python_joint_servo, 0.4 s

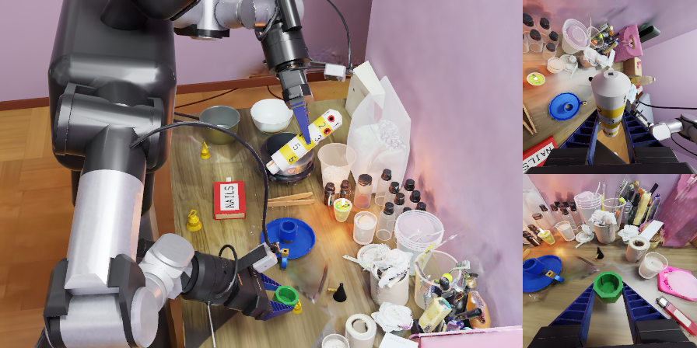R joints 6 -70 62 -132 53 53 12, 261 -239 87, 83 14 -54, 15 -99 -1, 46. L joints -45 51 -27 -124 80 66 35, 342 -21 304, 19 -75 -63, -25 -66 71, 40. Camera 104 -983 1110, 11 73 -67, 99 -14 0
right.servo_j([0.102, -1.224, 1.085, -2.303, 0.922, 0.922, 0.214])
right.gripper.move(0.046)
left.servo_j([-0.785, 0.882, -0.464, -2.171, 1.400, 1.160, 0.614])
left.gripper.move(0.040)

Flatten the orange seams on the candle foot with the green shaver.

right.servo_j([0.262, -1.120, 1.063, -1.985, 1.469, 0.948, 0.657])
right.gripper.move(0.000)
left.gripper.move(0.000)
